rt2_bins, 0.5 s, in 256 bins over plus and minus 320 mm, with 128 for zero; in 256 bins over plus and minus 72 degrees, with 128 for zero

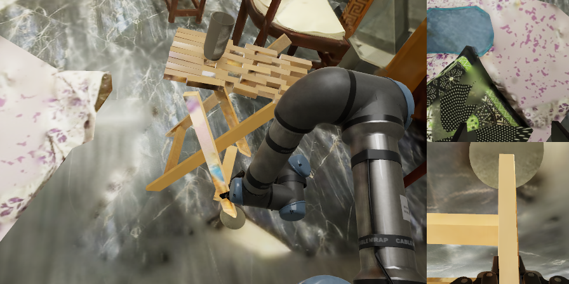R 484 -505 135, 30 48 -82, -81 58 4, 20. L 369 375 881, 47 3 -88, 3 -100 -1, 88. Camera -6 2 1169, 52 -41 -75, -37 -90 23

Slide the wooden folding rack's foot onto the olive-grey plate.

0 126 129 122 126 123 129 254 128 128 128 128 128 128 0
